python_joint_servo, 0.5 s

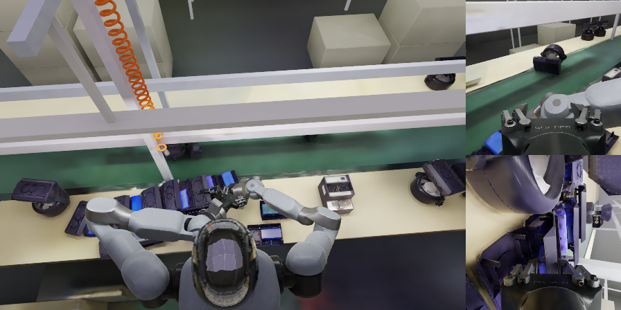R joints -27 60 -42 80 -53 29 -5, 470 117 60, 18 89 -41, 7 41 91, 34. L joints -3 -45 74 -137 -81 5 -57, 394 -81 268, 69 -60 -41, -65 -76 0, 75. Camera -105 -18 1390, 51 -2 -86, -7 -100 -2
right.servo_j([-0.478, 1.048, -0.741, 1.395, -0.921, 0.506, -0.084])
right.gripper.move(0.034)
left.servo_j([-0.052, -0.794, 1.298, -2.384, -1.417, 0.093, -0.998])
left.gripper.move(0.075)

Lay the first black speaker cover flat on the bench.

right.servo_j([-0.476, 1.035, -0.738, 1.405, -0.912, 0.512, -0.079])
right.gripper.move(0.015)
left.gripper.move(0.076)
